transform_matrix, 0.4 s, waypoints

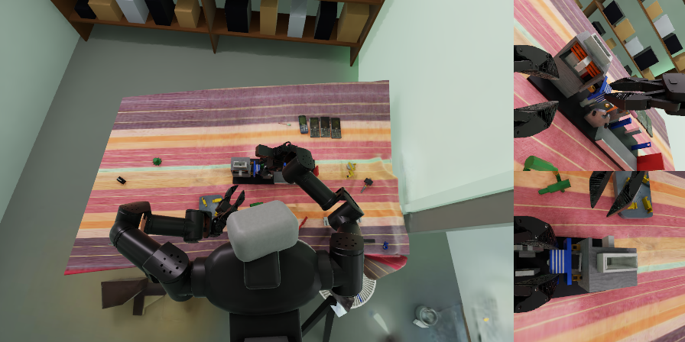R 446 -15 109, 4 52 -86, 100 -8 -1, 37. L 347 88 92, 79 -44 -43, -61 -67 -43, 32. Camera 66 0 1286, 30 0 -96, -5 -100 -2
right matrix: 0.073 0.997 0.035 0.446 0.853 -0.081 0.516 -0.015 0.517 -0.008 -0.856 0.109; gripper: 0.037
left matrix: 0.098 -0.606 0.789 0.347 -0.594 -0.672 -0.442 0.088 0.798 -0.426 -0.426 0.092; gripper: 0.032

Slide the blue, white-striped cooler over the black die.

right matrix: 0.074 0.996 0.039 0.448 0.853 -0.084 0.515 -0.008 0.516 -0.005 -0.857 0.109; gripper: 0.000
left matrix: 0.098 -0.607 0.789 0.347 -0.594 -0.672 -0.443 0.088 0.798 -0.425 -0.427 0.092; gripper: 0.033
